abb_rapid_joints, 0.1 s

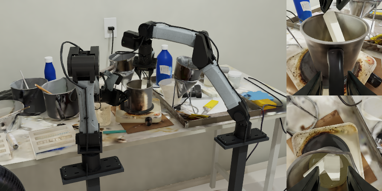R joints 46 129 136 -88 19 73, 362 -22 183, 34 -12 -93, -47 -88 -6, 38. L joints -15 83 27 30 48 18, 302 101 129, 40 -87 -29, -91 -42 2, 34. Camera -953 469 675, 87 -32 -38, -35 -94 0
T_ROB_R: MoveAbsJ [45.6,128.8,135.8,-87.7,19.4,72.9], vmax, fine, tool0;
T_ROB_R: g_MoveTo 38.1;
T_ROB_L: MoveAbsJ [-15.0,83.4,27.4,30.5,47.7,18.3], vmax, fine, tool0;
T_ROB_L: g_MoveTo 33.6;

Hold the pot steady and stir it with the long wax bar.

T_ROB_R: MoveAbsJ [45.7,128.0,135.0,-87.4,19.6,73.1], vmax, fine, tool0;
T_ROB_R: g_MoveTo 37.9;
T_ROB_L: MoveAbsJ [-15.0,83.4,27.4,30.5,47.6,18.2], vmax, fine, tool0;
T_ROB_L: g_MoveTo 33.2;
